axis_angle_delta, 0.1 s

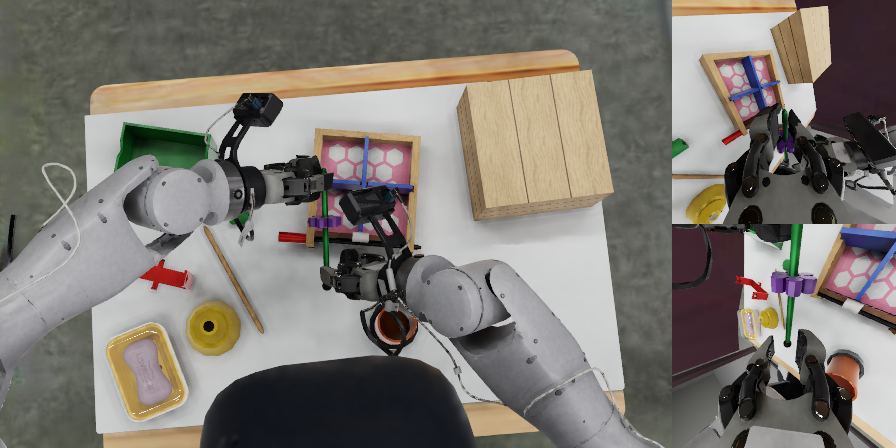R 323 -17 163, 26 64 -72, 22 -77 -60, 30. L 445 -11 186, 17 -77 -61, -27 -63 72, 8. Camera 186 -9 1345, 17 -1 -99, -8 -100 0

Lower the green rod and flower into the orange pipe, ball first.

right position: -0.8 -2.3 2.2; rotation: -0.84 0.09 -0.53 0.3; gripper: 3.0
left position: 0.1 0.3 -0.2; rotation: 0.85 -0.07 0.53 0.4; gripper: 0.0
